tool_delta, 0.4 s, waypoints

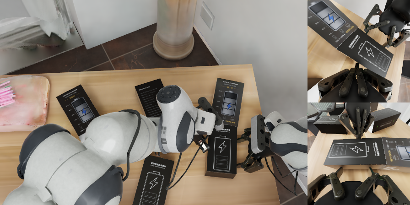R 284 1255 445, -61 79 5, 11 3 99, 88. L 170 1237 467, 38 92 -9, 43 -26 -87, 0. Camera 1274, 0 89 46, 100 0 0

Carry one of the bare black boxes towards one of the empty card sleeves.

R519498508499504505500 L519507509497498506501
